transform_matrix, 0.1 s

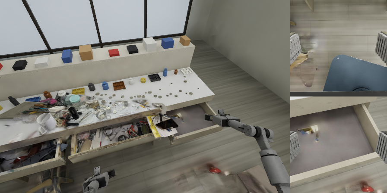R 598 -438 128, 74 -1 -67, 1 -100 3, 81. L 283 239 -5, 43 13 -89, 29 -96 0, 81. Base. Camera 60 3 858, 69 0 -72, 0 -100 1
right matrix: 0.671 0.011 0.742 0.598 0.026 -1.000 -0.008 -0.438 0.741 0.025 -0.671 0.128; gripper: 0.081
left matrix: 0.851 0.294 0.435 0.283 0.263 -0.956 0.132 0.239 0.454 0.002 -0.891 -0.005; gripper: 0.081
base: 0.000 0.000 0.000

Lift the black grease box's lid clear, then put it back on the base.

right matrix: 0.671 0.011 0.742 0.598 0.025 -1.000 -0.008 -0.439 0.741 0.024 -0.671 0.129
base: 0.010 0.000 -0.018
